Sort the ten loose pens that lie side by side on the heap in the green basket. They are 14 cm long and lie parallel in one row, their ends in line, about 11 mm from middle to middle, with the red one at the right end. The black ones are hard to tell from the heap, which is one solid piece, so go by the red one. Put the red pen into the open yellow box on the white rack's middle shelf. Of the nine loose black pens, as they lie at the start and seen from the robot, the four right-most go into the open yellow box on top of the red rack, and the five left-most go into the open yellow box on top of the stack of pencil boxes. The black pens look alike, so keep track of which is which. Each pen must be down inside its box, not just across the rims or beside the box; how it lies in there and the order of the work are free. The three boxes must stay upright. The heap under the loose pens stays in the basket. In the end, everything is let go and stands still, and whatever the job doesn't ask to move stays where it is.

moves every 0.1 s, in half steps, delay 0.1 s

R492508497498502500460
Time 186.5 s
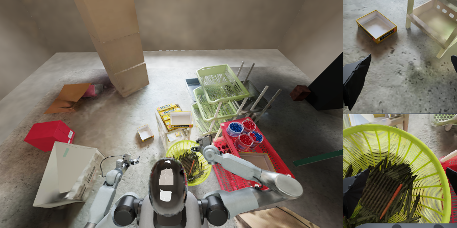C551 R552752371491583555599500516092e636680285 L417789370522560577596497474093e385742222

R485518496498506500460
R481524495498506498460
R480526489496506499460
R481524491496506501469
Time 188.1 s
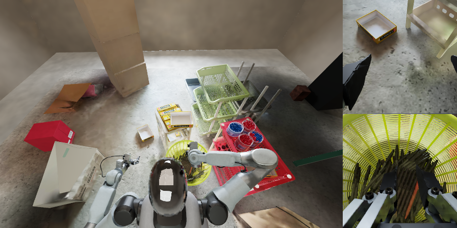C551 R537769367501587549600501497022e619670314 L417789370522560577596497474093e385742222

R481522497496506501500
R479524497498506500500
R483524496498508500500
R483524494496508501500
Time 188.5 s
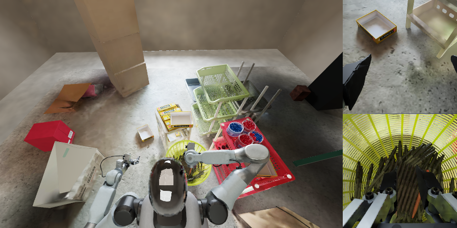C551 R534774366503588548600501492022e615672321 L417789370522560577596497474093e385742222

R483524494496508501500
R483524496496506501500
R485524496496506501500e480526529
R485522496498508500500e480530529
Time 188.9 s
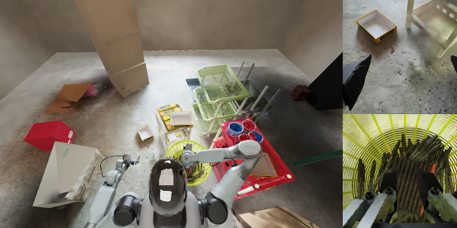C551 R530778365505589545599501487022e609674327 L417789370522560577596497474093e385742222

R483524496498508500500
R483526496496508501500
R486528498496508501500
R488526498496508501500
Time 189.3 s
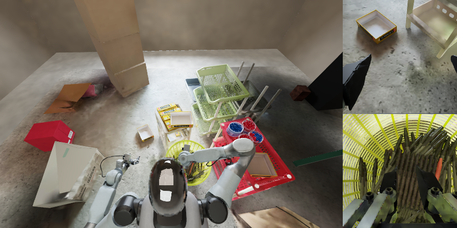C551 R527783364507590543598501481022e605679332 L417789370522560577596497474093e385742222

R487526496496508501500
R490526497498508500500e482532519
R492526497498508500500e486536516
R492526497496508501500
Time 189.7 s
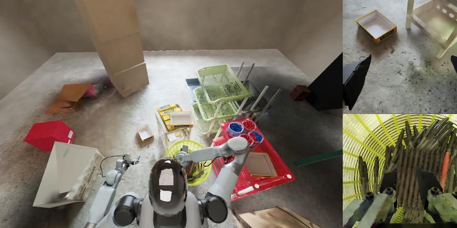C551 R525788363510591541597501475022e601683336 L417789370522560577596497474093e385742222

R492522499496508501500
R494520499498508500500
R494518499498506500500
R496514499
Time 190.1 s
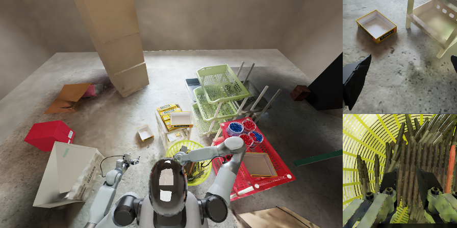C551 R524793363511592538595501470022e598687339 L417789370522560577596497474093e385742222

R496514501498504500500e501526504
R496514499498506500500e501528504
R496514499
R496510501500504502500
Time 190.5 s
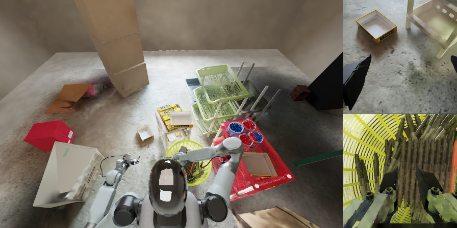C551 R523795362512592536595500467022e597691340 L417789370522560577596497474093e385742222

R496510501
R496512501498504500500
R496512501
R496510501
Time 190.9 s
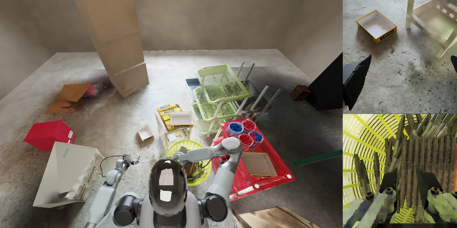C551 R522797362513593536594500465022e597693340 L417789370522560577596497474093e385742222

R496510499498504500500e500518500
R498510500e500522500
R496510501500504502500
R498510500
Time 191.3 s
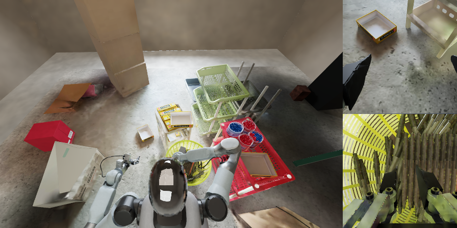C551 R522799362513593535593500463022e596696341 L417789370522560577596497474093e385742222

R498510498498504500500
R498510500
R498506500
hold
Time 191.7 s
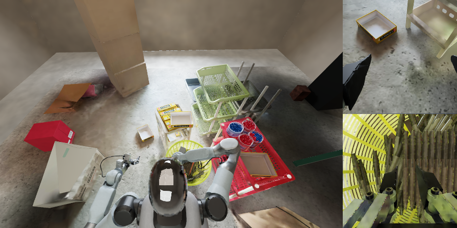C551 R521801362514593534592500461022e595697341 L417789370522560577596497474093e385742222

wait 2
R498512498500500500491
R497520496500500500491
R497524496498500500493
R497522496
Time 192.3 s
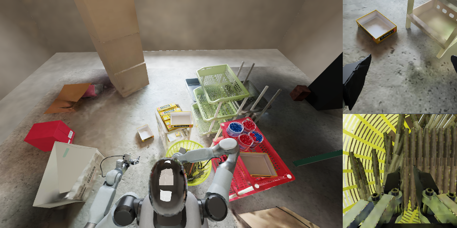C551 R521803362514593533592500461015e594699342 L417789370522560577596497474093e385742222

R498520498
R498514498
R500514498
R500514498
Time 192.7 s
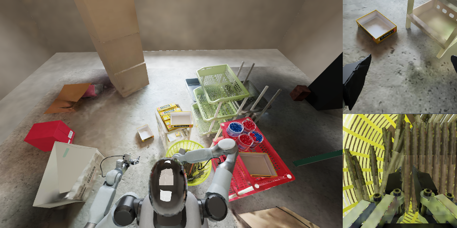C551 R521807361514593533592500461013e594701342 L417789370522560577596497474093e385742222

R500514498
R498512500
R498510500498500502500
R498510498
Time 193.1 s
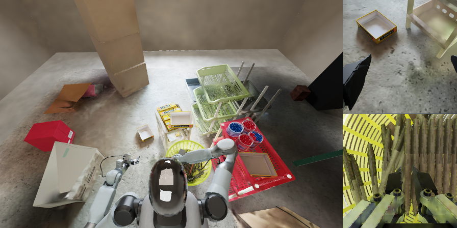C551 R520809361513594533592500461013e593702342 L417789370522560577596497474093e385742222

R502510498
R500510498
R500510500
R500508500
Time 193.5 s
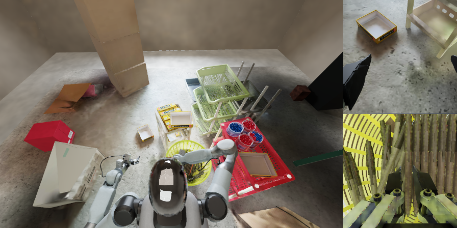C551 R520811360513594532592501461013e593703342 L417789370522560577596497474093e385742222

R500508500
R500508502
R500510502
R500510500
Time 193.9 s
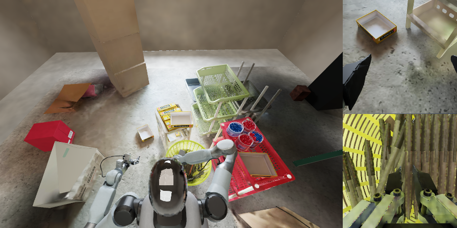C551 R520813360513594532592501461013e593704342 L417789370522560577596497474093e385742222

R500510500
R500510500500500500487
R498508500500500500487
R498500500500500500492
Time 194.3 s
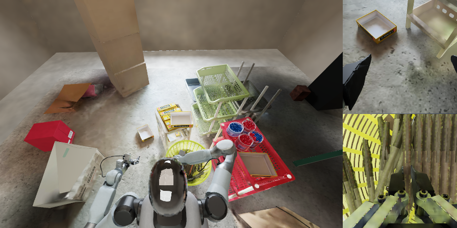C551 R520814360513594532592501461009e593705342 L417789370522560577596497474093e385742222

R498500500500500500492
R500500500500500500492
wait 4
R498460514504484501492
R496418527510470501492
R496396533514466502492
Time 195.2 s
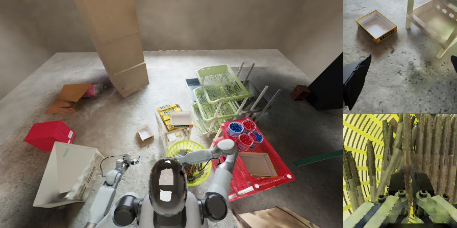C551 R520809362510593535595501468009e595701341 L417789370522560577596497474093e385742222

R496396529512464502492
R500398532512464502492
R499398536512464502492
R503400538512464502492
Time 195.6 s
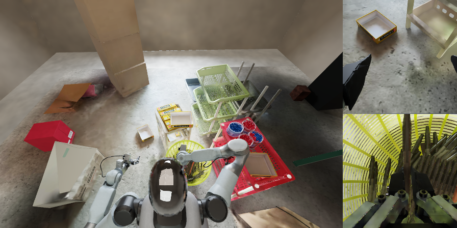C551 R520789368499590544600504495008e605688334 L417789370522560577596497474093e385742222

R504402542512464502492
R508404545512466502492
R509406549512466502492
R511408551512466500492
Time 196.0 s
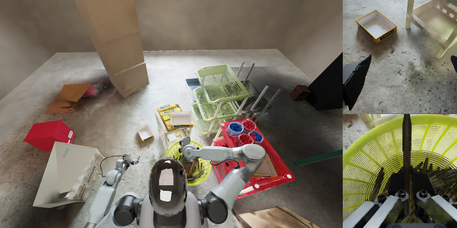C551 R520770376484586548597504523008e616679322 L417789370522560577596497474093e385742222

R514408555512466500492
R514408561510466501492
R517410564508468501492
R518412574508468501492e487404461
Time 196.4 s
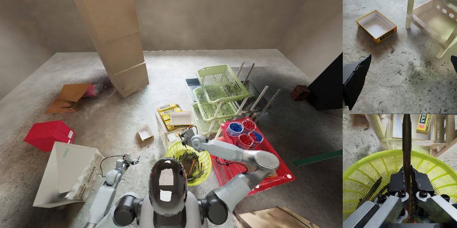C551 R521752386471583547587502550008e622674311 L417789370522560577596497474093e385742222

R519416580506468501492e453348464
R531420591505468495492e437360481
R536424600505470495492e440410504
R531440591502476498492
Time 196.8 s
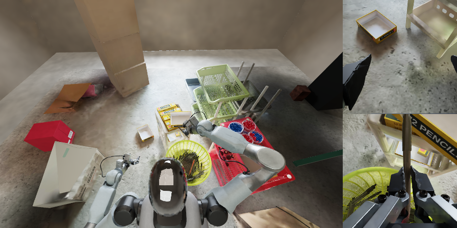C551 R522737400458581540570501571008e615655307 L417789370522560577596497474093e385742222

R523454578500482498492
R516462569500482498492e444466532
R511460567502482500492e434460531
R520458570502482498492
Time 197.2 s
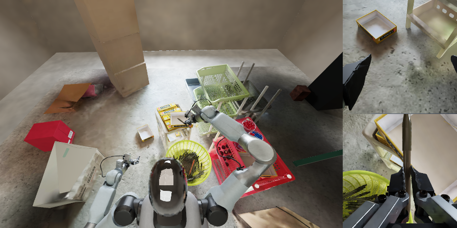C551 R525726415451582531555501584008e603647315 L417789370522560577596497474093e385742222

R520460570502482498492
R516460570502482498492e430494550
R516460569502482498492e423500555
R518460570502482498492
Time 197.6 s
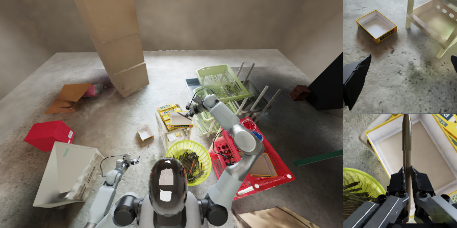C551 R527719427448582522540501592008e590646324 L417789370522560577596497474093e385742222

R518462570502482498492
R513476549502492498492
R510488527
R507498507
